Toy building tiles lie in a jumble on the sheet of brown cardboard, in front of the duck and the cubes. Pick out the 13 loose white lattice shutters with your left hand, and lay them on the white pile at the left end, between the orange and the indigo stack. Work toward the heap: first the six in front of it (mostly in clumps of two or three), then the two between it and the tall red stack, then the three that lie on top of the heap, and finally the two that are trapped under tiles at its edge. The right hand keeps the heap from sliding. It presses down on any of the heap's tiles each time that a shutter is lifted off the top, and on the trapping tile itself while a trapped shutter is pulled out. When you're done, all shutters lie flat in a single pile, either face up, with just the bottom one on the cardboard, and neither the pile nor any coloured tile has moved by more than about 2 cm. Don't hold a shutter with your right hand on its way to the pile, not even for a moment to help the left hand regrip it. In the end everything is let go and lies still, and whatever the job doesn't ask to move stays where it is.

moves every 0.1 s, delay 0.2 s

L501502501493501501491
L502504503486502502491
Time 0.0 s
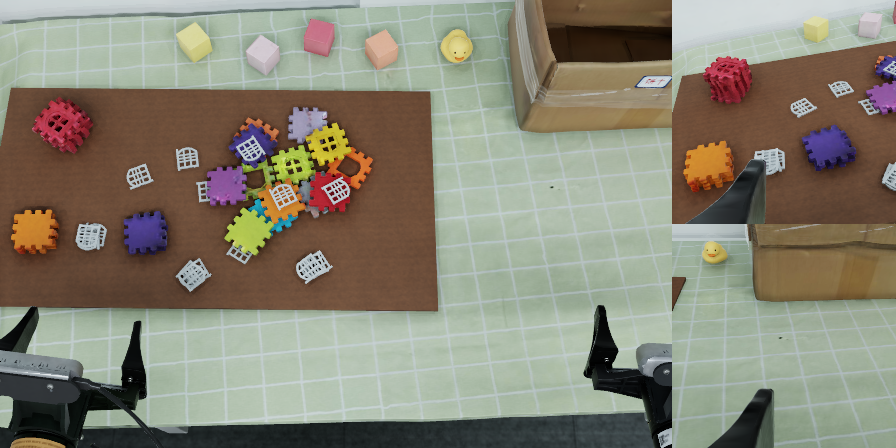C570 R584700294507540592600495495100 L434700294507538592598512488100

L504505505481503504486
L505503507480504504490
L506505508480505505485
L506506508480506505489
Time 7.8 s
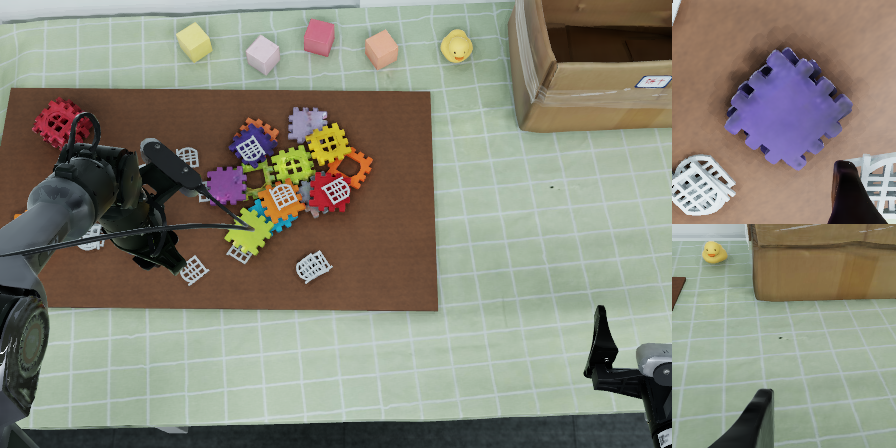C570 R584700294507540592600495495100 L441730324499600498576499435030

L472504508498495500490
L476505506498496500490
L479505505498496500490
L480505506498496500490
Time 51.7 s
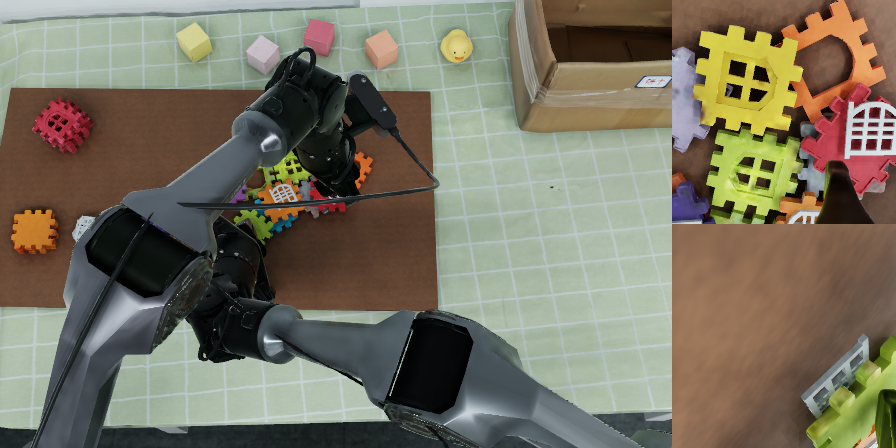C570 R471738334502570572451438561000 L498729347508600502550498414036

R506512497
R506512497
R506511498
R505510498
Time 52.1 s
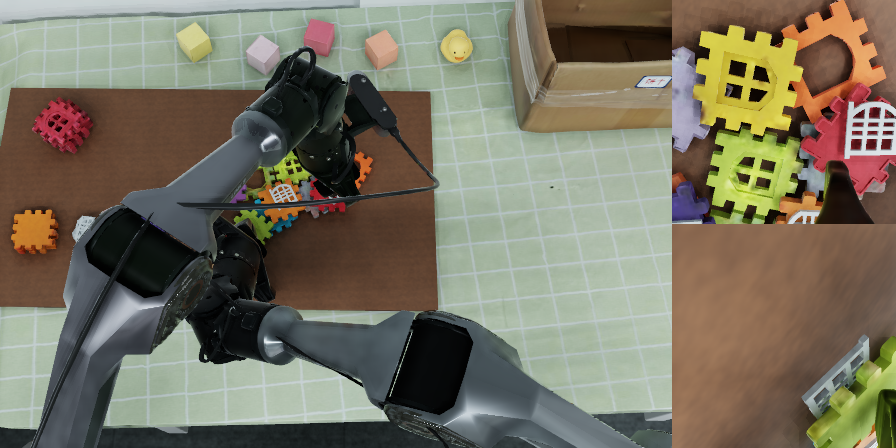C570 R471738334501569572451438561000 L498729347508600502550498414036

R505509498
R504509497
R504509498
R505509498
R505509498
R504509497
R504509497
R505509498
R505509498
R505509498 L502514500
R505509498 L503525500501499500500
R504509497 L503531499
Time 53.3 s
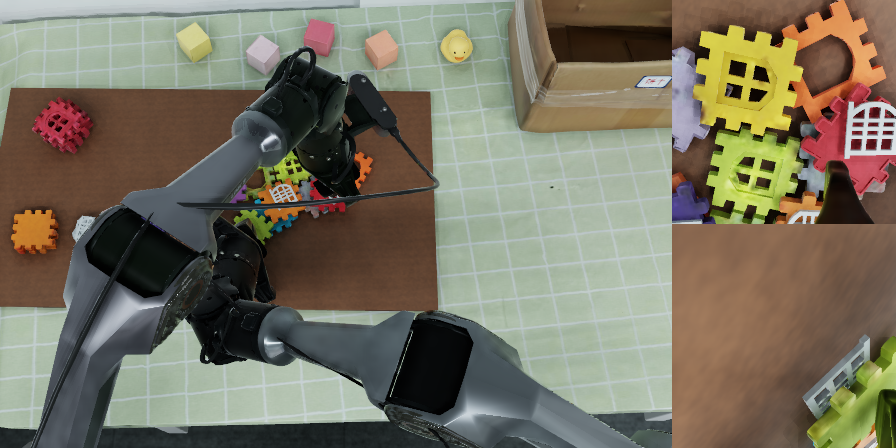C570 R471738334501569572450438560000 L498729347508600502550498414036

R504509497 L503526498
R505509498 L504514499
R505509498 L503505499
R505509498 L502500499
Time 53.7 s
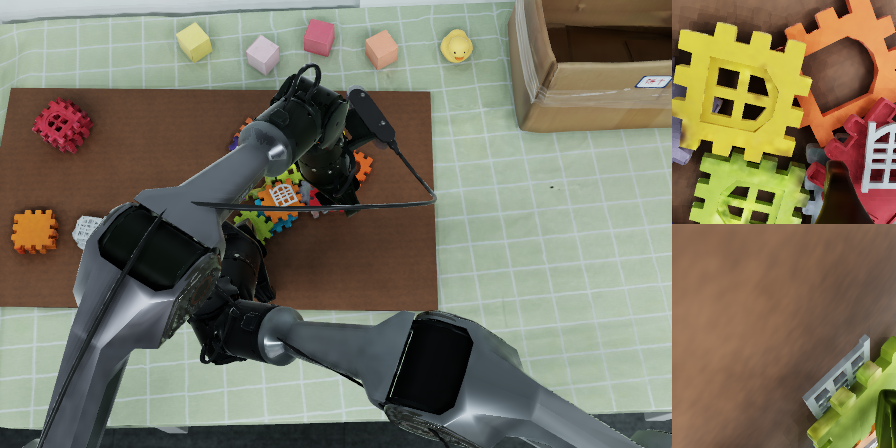C570 R471738334501569572450438560000 L498738347507600503551499414036

R504509497 L502501499
R504509497 L502501499
R505509498 L502501499
R505509498 L501501499
R505509498
R504509498 L501501499499500500491
R505509498 L500500499499500500491
R505509497 L500500499499500500486
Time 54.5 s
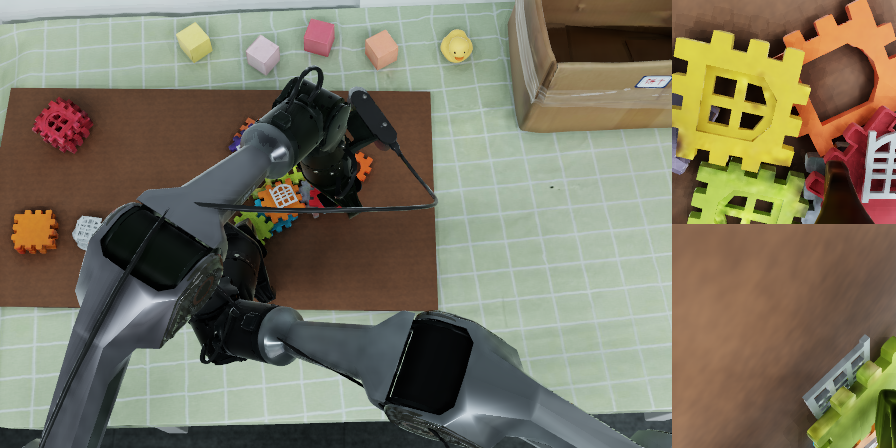C570 R471738334501569572450438560000 L499738347508600504551499414034

R504509497 L500500499499500500490
R504509497 L500500499499500500492
R505509498 L500500499499500500492
R505509498 L500500500500500500492
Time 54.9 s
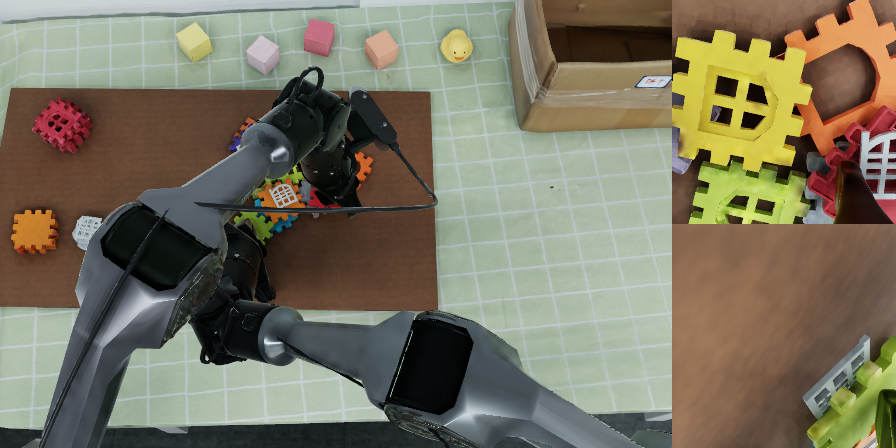C570 R471738334501569573450438560000 L499738347507600504551499414027

R505509498 L501485501
R504509498 L502469501
R504509498 L502471501
R504509497 L502478501
R504509497 L501485502
R504509498 L501489502
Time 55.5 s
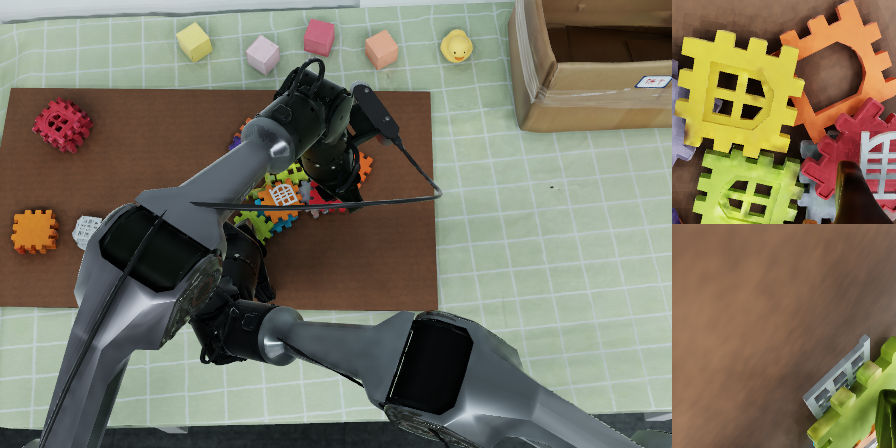C570 R471738334501569573450438560000 L499734347507600502551498414027

R504509498 L501489502
R504509498 L501489503
R504509497 L501491502
R504509497 L500494502
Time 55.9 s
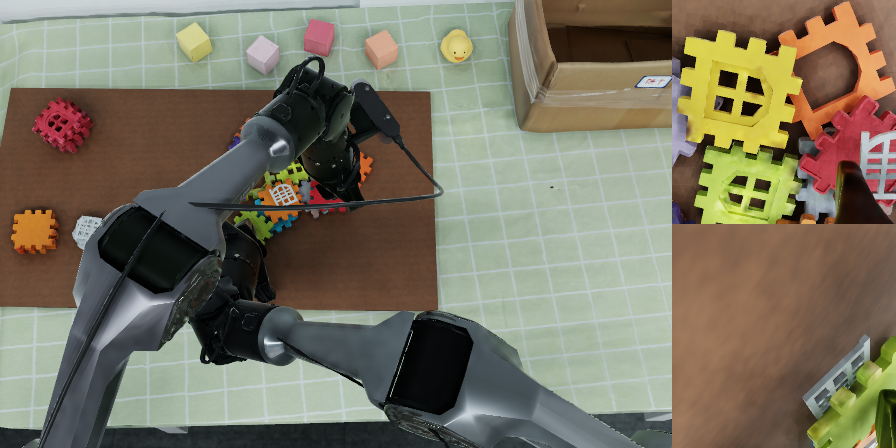C570 R471738334501569573450438560000 L499733347507600502551498414027

R504509498 L500497501
R504509498
R504509498
R504509497
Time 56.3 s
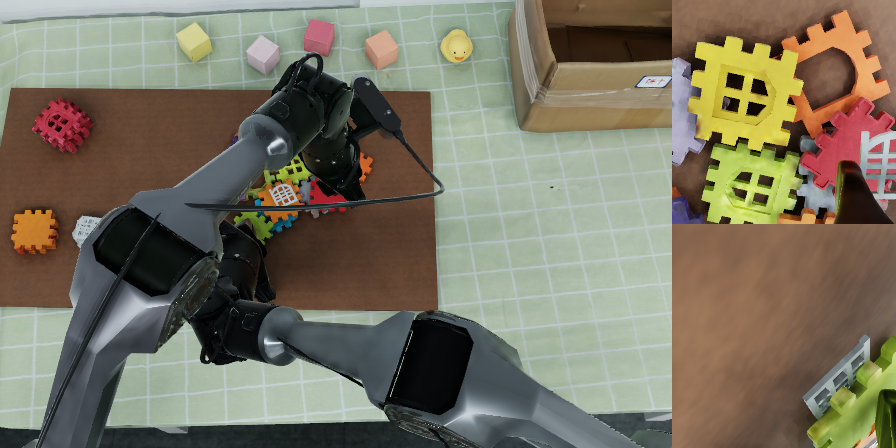C570 R471738334501569573450438560000 L500731347508600503551499414027

R504509498
R504509498 L489494505
R504509498 L479488510
R504509497 L468486514
R504509497 L461487518
R504509498 L459490518
R504509498 L459493517
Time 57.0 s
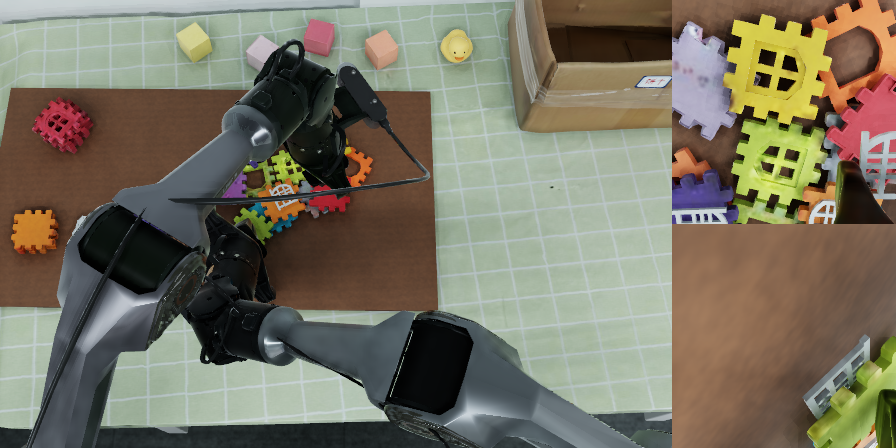C570 R471738334501569573450438560000 L494727350507600504552500414027

R504509498 L460494514
R504509497 L460495512
R504509497 L459497507499502499490
R504509498 L457500503
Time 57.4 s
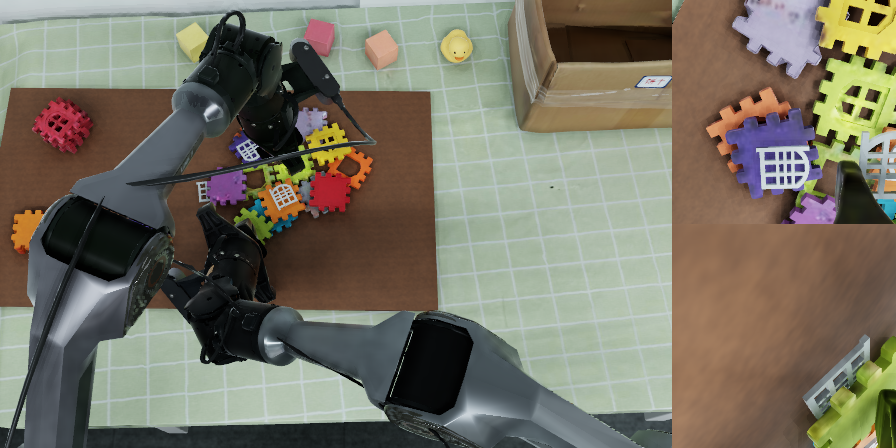C570 R471738334501569573450438560000 L480724356507600504552500414027

R504509498 L456504498
R504509498 L457505497
R504509498 L458505493
R504509498 L460505491
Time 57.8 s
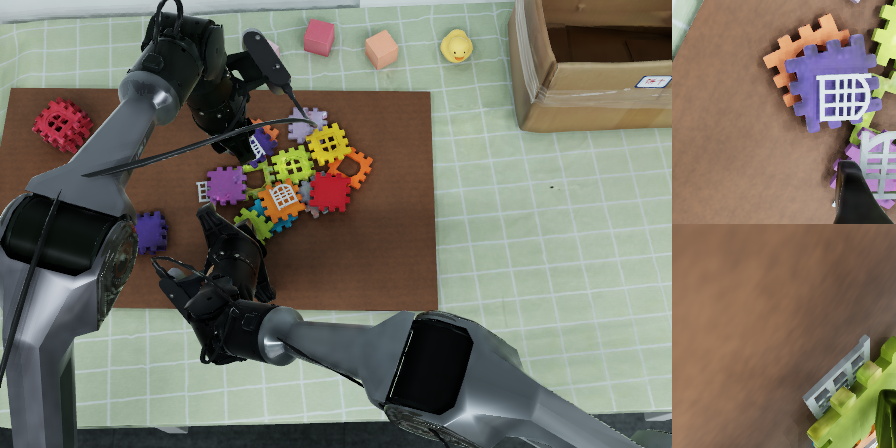C570 R471738334501569573450438560000 L464723357507600502551499414027

R504509497 L462506485
R504509497 L464507481501502499490
R504509498 L464508479
R504509498 L465508478
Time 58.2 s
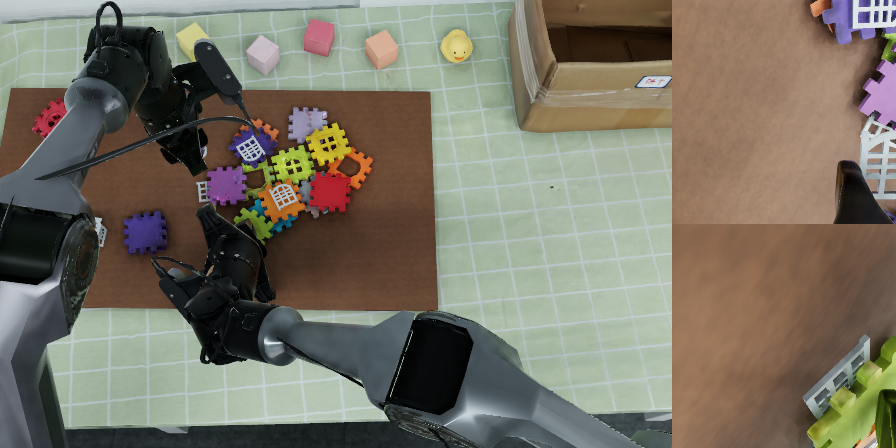C570 R471738334501569573450438560000 L452724354507600502550498414027

R504508498 L465508478
R504509498 L464507477
R504509498 L465507477
R504509497 L464508477
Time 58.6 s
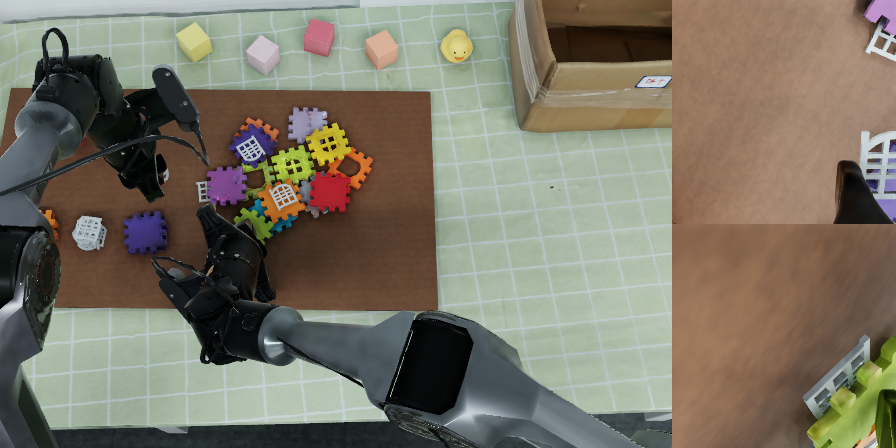C570 R471738334501569573450438560000 L440725346507600502549498413027

R504509497 L465508477
R504509497 L465508477500501499490
R504509498 L467512478
R504509498 L468516479
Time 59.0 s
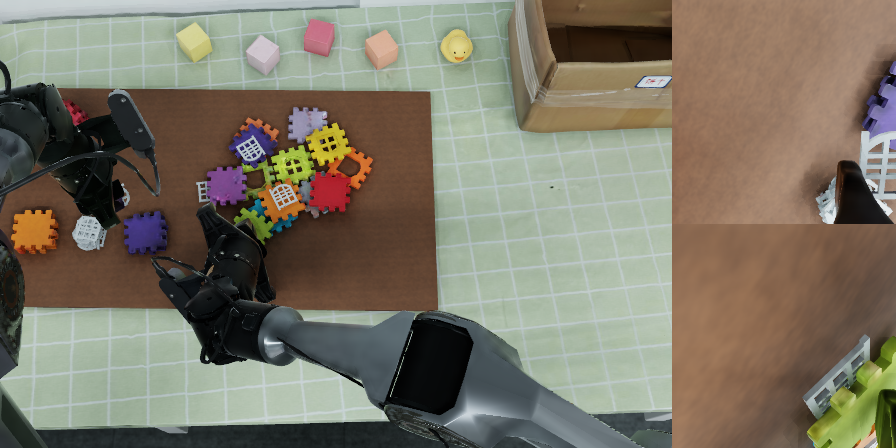C570 R471738334501569573450437560000 L428726338508600502549498413027

R504509498 L479524485
R504509498 L488530491
R504509497 L496524496
R504509498 L499517496
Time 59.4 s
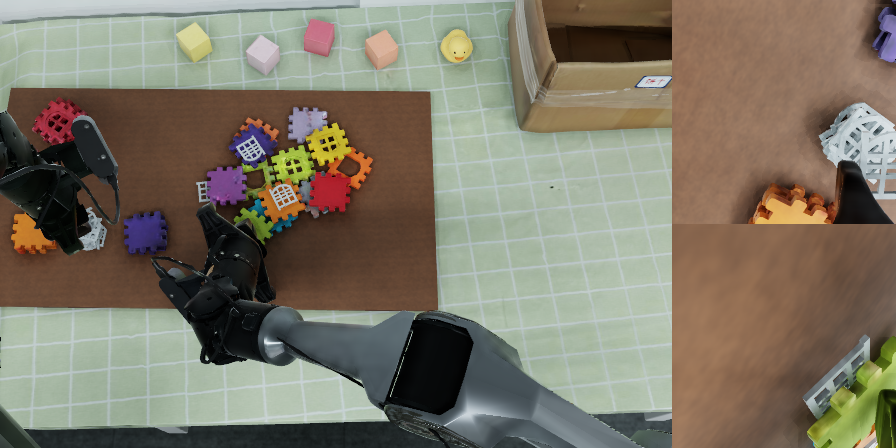C570 R471738334501569573450437560000 L418730333508600502549498413027

R504509498 L500511496
R504509498 L500509496
R504509497 L500508496499500499514
R504509497 L500508496499500499510
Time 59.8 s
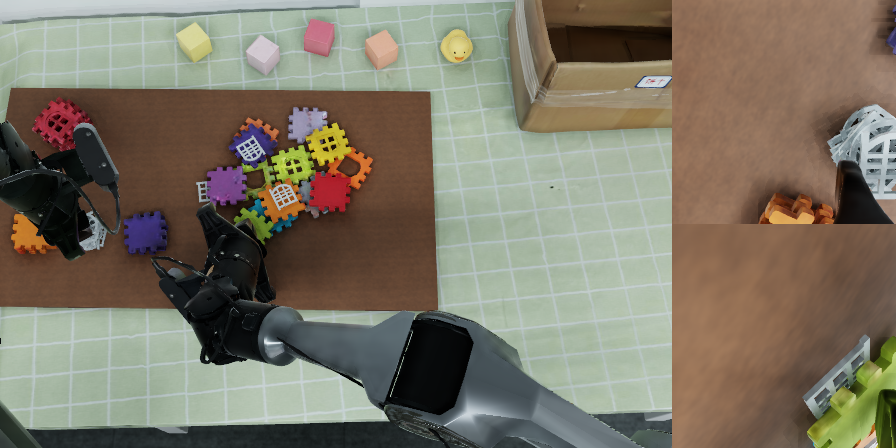C570 R471738334501569573450437560000 L418733333508600504548499412027

R504509498 L503494498499500499506
R504509498 L505479501
R504509498 L515474509
R504509497 L525473517500500501500
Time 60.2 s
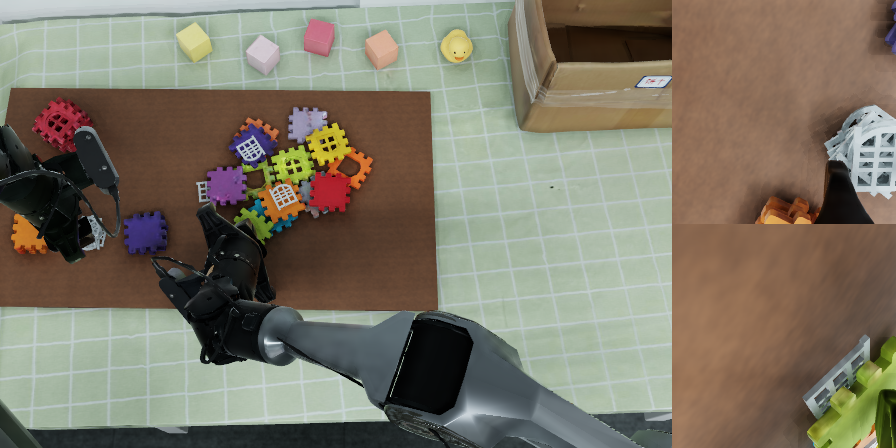C570 R471738334501569573450438560000 L418733332509600503548498412036

R504509498 L533479522499501502500
R504509498 L535484523499501503500
R504509498 L535489523498501503500
R504509497 L535493522497500503500
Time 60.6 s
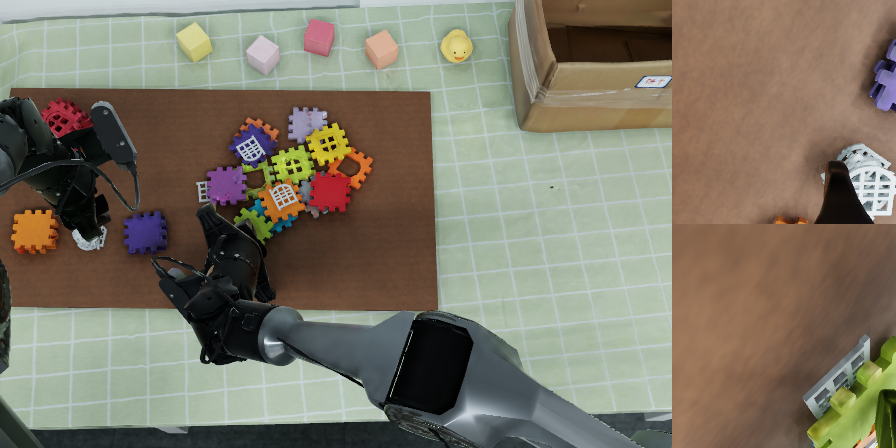C570 R471738334501569573450438560000 L426727338508600503548499412036

R504509497 L535494522497500503500
R504509497 L535494522498500503500
R504509498 L535493522498501503500
R505509498 L535493522498501503500
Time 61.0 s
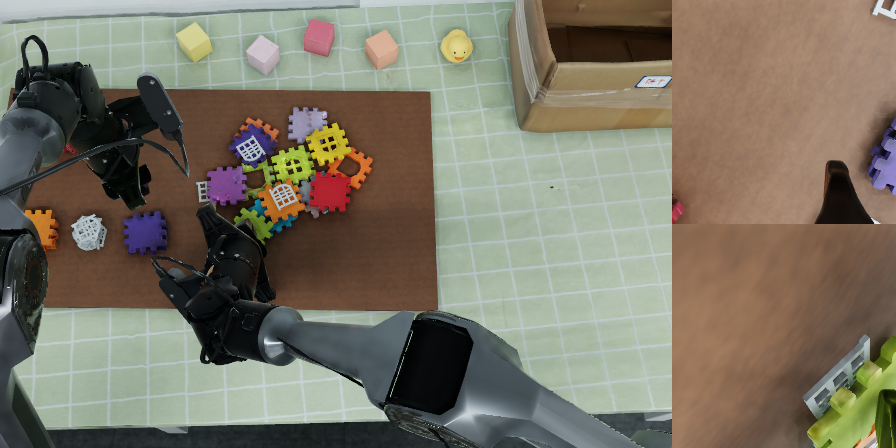C570 R471738334501569573450438560000 L438725346506600502547499412036

R504509498 L536493520498501503500
R504509498 L537494517498500503500
R504509497 L539497509498500504500
R504509497 L540499502498500504500
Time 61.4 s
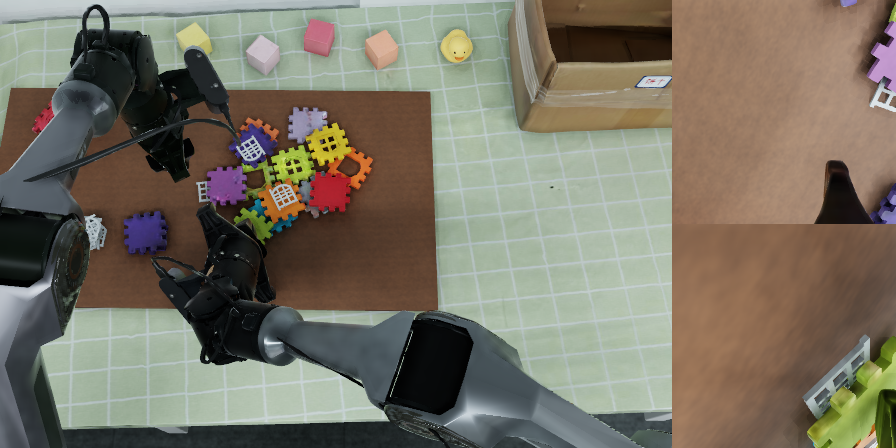C570 R471738334501569573450438560000 L450724354504600501546499411036

R504509498 L540501492498500504500
R504509498 L538503485498500503500
R504509498 L535504483499500503500
R504509498 L529504483
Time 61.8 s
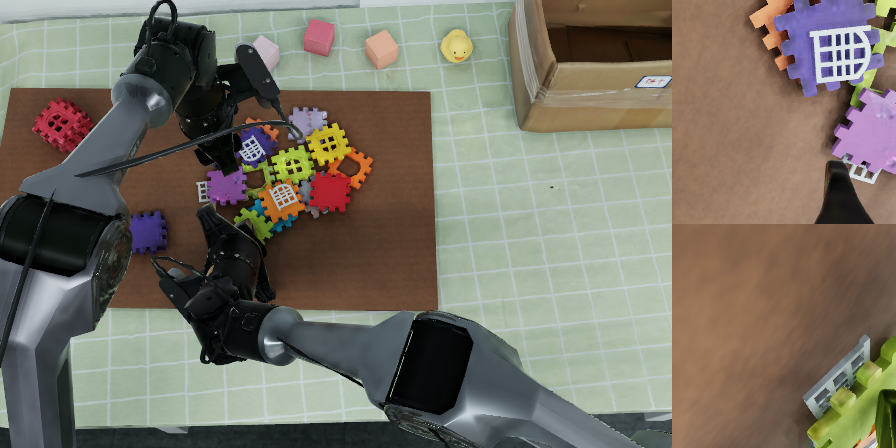C570 R471738334501569573450437560000 L464725354502600499545498411036

R504509498 L523505485
R504508497 L514502491
R504509497 L511501495
R504509497 L510501496
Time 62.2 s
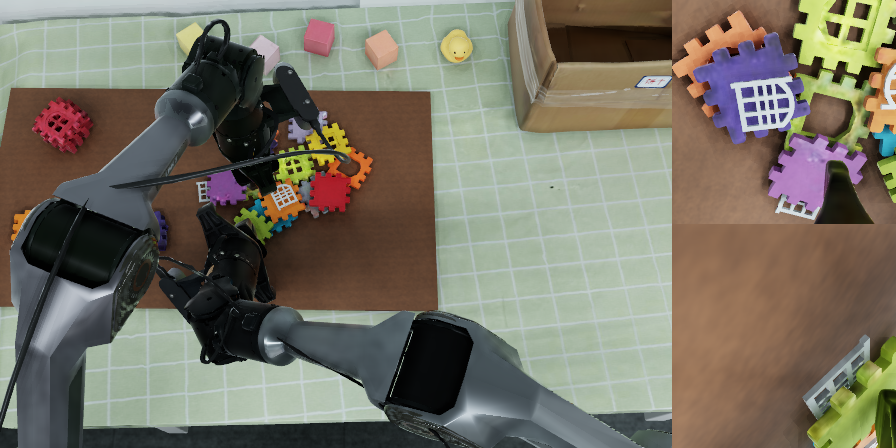C570 R471738334501569573450437560000 L475727348500600496545496411036

R504509498 L510501496
R504509498 L510500496
R504509498 L509500497
R504509498 L508500498
